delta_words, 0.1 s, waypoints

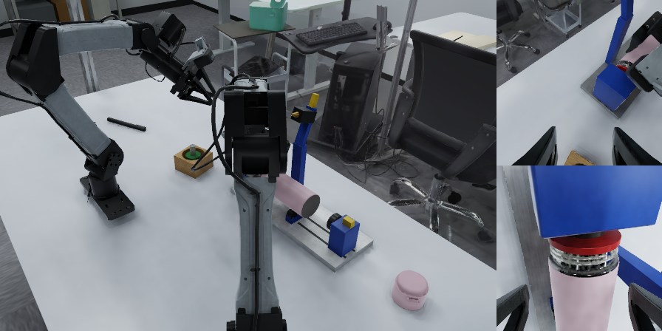R 48 589 841, 28 94 19, 71 -34 61, 79. L -97 464 998, 78 62 -10, -13 1 -99, 44. Camera 692, 0 56 83, 100 0 0

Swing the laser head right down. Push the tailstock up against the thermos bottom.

R right 41 up 37 near 117 tipaway 9 cw 33 tipleft 8 open 1 L right 117 up 33 near 23 tipnear 16 cw 12 tipright 13 close 1
